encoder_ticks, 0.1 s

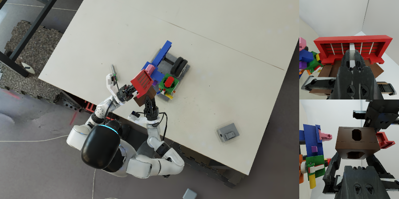R joints -26 -49 62 -31 -62 45 -27, 292 -49 241, 72 47 51, -55 -5 83, 68. L joints -23 4 -11 -34 -91 17 21, 308 -2 316, 72 -55 43, -54 -5 84, 12. Camera 27 -169 1398, 21 9 -97, 41 -91 0
1750,1490,2748,1692,1348,2561,1743,68,1782,2093,1921,1660,1009,2241,2288,12

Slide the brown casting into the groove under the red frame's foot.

1746,1484,2739,1696,1362,2553,1739,27,1782,2093,1921,1660,1009,2241,2288,0
